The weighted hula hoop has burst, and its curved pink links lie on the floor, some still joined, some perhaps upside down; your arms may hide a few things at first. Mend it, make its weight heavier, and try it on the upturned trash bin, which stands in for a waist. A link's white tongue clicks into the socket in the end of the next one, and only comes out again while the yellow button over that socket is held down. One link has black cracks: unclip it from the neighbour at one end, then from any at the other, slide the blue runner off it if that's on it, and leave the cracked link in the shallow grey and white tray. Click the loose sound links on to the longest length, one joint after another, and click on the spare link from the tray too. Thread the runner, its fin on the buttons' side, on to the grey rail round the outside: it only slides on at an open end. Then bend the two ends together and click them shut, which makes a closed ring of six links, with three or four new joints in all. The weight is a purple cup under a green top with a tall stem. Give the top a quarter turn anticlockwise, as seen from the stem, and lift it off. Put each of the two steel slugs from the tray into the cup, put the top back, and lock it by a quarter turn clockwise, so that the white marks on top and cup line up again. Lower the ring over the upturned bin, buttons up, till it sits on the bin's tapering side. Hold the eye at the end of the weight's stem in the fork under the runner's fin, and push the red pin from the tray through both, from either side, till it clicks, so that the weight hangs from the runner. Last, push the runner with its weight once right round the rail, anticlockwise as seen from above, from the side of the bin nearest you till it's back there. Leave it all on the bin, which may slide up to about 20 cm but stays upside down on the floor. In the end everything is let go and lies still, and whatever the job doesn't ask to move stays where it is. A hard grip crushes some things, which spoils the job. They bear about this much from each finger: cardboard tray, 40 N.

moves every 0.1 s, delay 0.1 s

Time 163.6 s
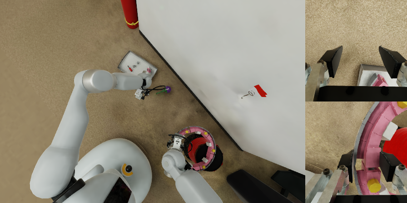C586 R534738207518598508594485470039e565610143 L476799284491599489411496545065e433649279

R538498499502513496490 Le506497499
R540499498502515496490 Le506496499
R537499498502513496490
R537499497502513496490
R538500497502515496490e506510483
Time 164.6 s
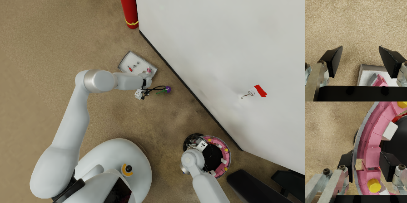C586 R565740203529596504571481432039e569615131 L476799284491599489411496545065e435648279

R517498499501506498490e503509490
R515497500501504498490e503511490
R512497501501504498490 Le506497499
R512496502501504498490 Le506497499
R513496501501504498490
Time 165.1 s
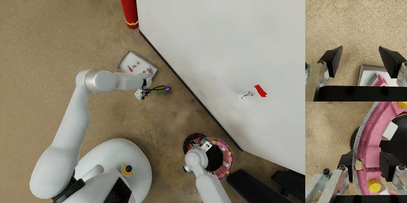C586 R570740202531595502566480428039e570619128 L476799284491599489411497546065e436647279

R513497501501504498490
R513497500501503498490e502508491
R510496500e502507492
R507496501
R505496502
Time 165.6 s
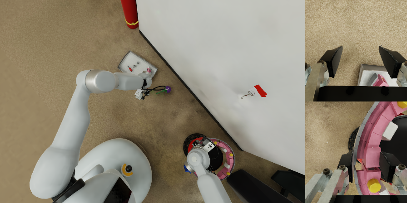C586 R572740202532595502564480425039e570621126 L476799284490599489411496546065e436647279

R505496502
R505496502
R505497501
R503497501
R503498501
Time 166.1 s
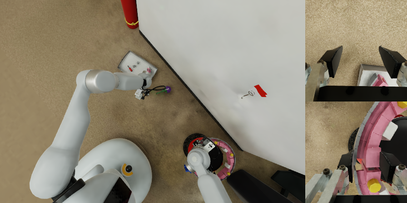C586 R573740202532595502563480425039e570620126 L476799284491599489411496545065e436647279

R502499501
hold
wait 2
R500503501
R500506502501500501490
R500512502
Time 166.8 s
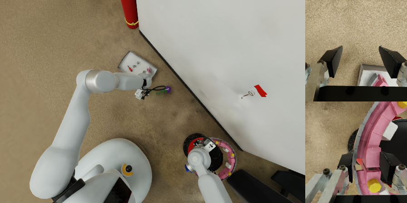C586 R574740203533595502563480425039e570621126 L476799284491599489411497546065e436647279

R500516502501501502490
R500517501e501515501
R500516500e501515501
R498515499
R497515499
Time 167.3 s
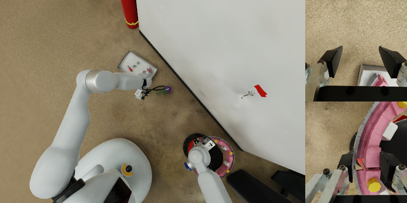C586 R575746203531595503563482424039e571626127 L476799284491599489411497546065e436647279

R497517500
R499517500
R498520499
R498522499
R498523499
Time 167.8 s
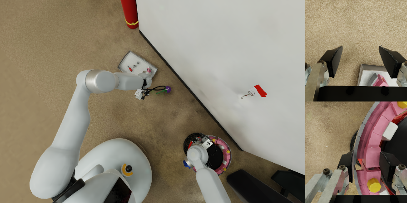C586 R575754204531595503563482424039e570630129 L476799284491599489411497546065e436647279

R498522499
R498518499
R498515499
R498513499
R497511498
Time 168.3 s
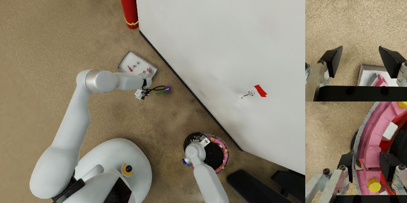C586 R575761204531595504563482424039e570634132 L476799284491599489411497546065e436647279

R497508497
R497506497
R496506497499500501514
R496505497499500501506
R496505497
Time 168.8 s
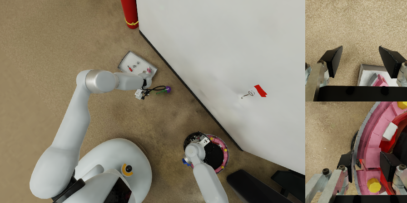C586 R575762204532595504563482424043e570635132 L476799284491599489411497546065e436647279

R496504497
R497503498
R498502499
R499501499500500500504
hold
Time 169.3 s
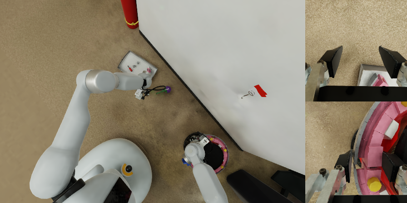C586 R575764204531595503563482424045e569636133 L476799284491599489411497545065e436647279

hold
hold
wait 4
R500498499
R500496500
R501488500
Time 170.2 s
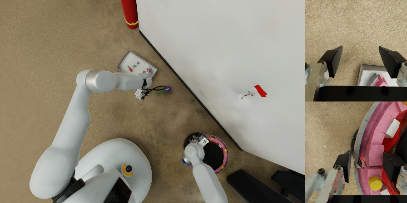C586 R574763203531595503563482425048e570635132 L476799284491599489411497545065e436647279

R501481501
R498470502
R494463502
R492466505
R493474505
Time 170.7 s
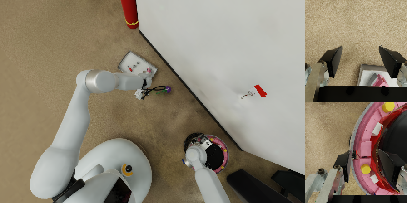C586 R574752202531595502562481424048e570629129 L476799284491599489411497545065e436647279

R495486504e501498494
R498494504e500502496
R498499503
R498499503
R498499503
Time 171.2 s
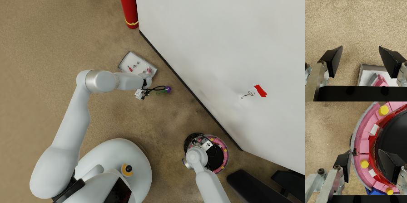C586 R573747203531595503562481424048e571627127 L476799284491599489411497545065e436647279

R498499503
R498500502
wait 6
L502501500501502498500
L505501501502503496500
L508502501503506492492
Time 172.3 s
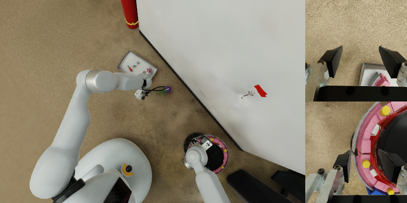C586 R572747203531595503563482424048e571627127 L477799284493599490412498547065e436647279

L510503502505509488492
L510503500505510487491
L511503498505510488495
L513503500507510487493
L513503500508510487494
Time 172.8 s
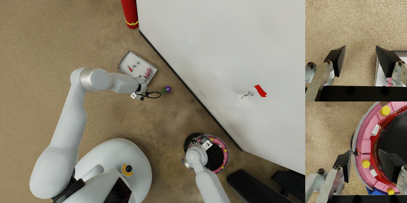C586 R572747203531595503563482424048e571627127 L487800286518598502424512564053e431646280

L509505498507510488492
L510505498508510488495
L510505500509509489493
L510506498509509489495
L511506499510510489495
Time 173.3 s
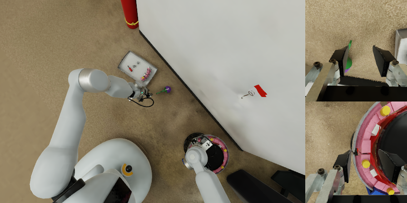C586 R572747203531595503563482424048e571627127 L495801287542590513441516579042e428650280

L511506498510510489500
L512506500511509489500e498520494
L512506501512508490500
L512506501512507490500
L512504501511506491500
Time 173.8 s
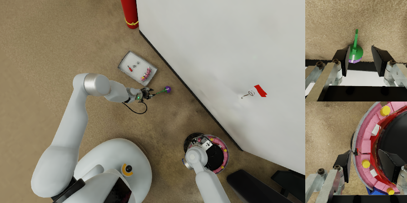C586 R572747203531595503563482424048e571627127 L502802287560577521456510589040e428657278

L504506502508504495500
L504505502506504496500e492516494
L506503502506504496500e489516494
L504502505506501495500
L504502505506501495500
